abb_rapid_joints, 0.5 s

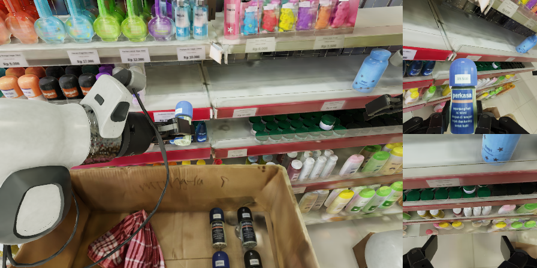R joints -6 -64 -6 -160 -1 123 -11, 341 -539 396, 47 -1 -88, 0 -100 1, 89. L joints -25 -38 -45 -150 -39 175 -31, 253 -22 443, 56 -64 -53, -34 -76 56, 38. Camera -120 -45 792, 72 -3 -69, -4 -100 0
T_ROB_R: MoveAbsJ [-6.4,-64.4,-6.1,-160.2,-1.1,123.0,-10.6], vmax, fine, tool0;
T_ROB_R: g_MoveTo 89.0;
T_ROB_L: MoveAbsJ [-25.2,-38.4,-44.9,-150.5,-39.3,175.3,-31.2], vmax, fine, tool0;
T_ROB_L: g_MoveTo 38.0;

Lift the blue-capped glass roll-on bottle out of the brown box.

T_ROB_R: g_MoveTo 89.6;
T_ROB_L: MoveAbsJ [-27.2,-38.8,-43.2,-150.5,-41.9,176.0,-27.7], vmax, fine, tool0;
T_ROB_L: g_MoveTo 0.1;
